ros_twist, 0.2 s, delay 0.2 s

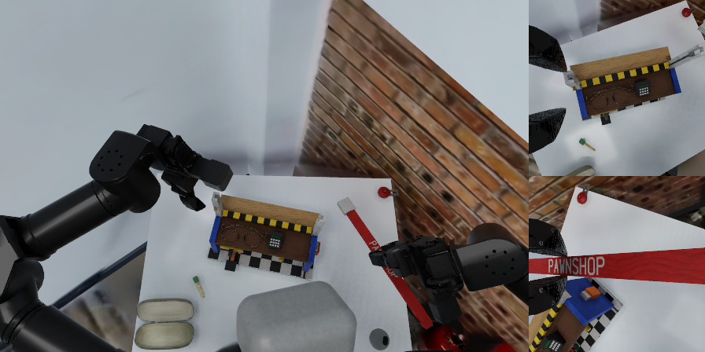R 309 -253 283, 31 18 -94, -44 90 2, 24. L 420 172 361, -3 -26 -97, -90 42 -8, 46. Camera 75 47 1248, 41 -1 -91, 1 -100 2

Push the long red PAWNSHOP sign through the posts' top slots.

right_twist: {linear: {x: 0.034, y: 0.164, z: 0.144}, angular: {x: 0.00, y: 0.13, z: 0.28}}
right_gripper: {position: 0.000}
left_twist: {linear: {x: 0.066, y: -0.167, z: 0.129}, angular: {x: 0.14, y: 0.24, z: -0.53}}
left_gripper: {position: 0.048}
